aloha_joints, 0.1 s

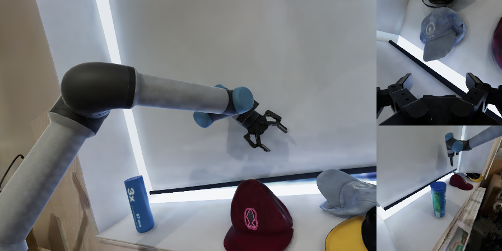R joints -200 -49 64 -127 -117 122, 789 -269 226, 16 -54 -82, -48 69 -55, 85. Camera 57 -464 338, 79 61 4, 60 -76 -26
[-3.496, -0.860, 1.115, -2.222, -2.041, 2.135, 1.00]

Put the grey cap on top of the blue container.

[-3.491, -0.772, 1.052, -2.268, -2.082, 2.269, 1.00]
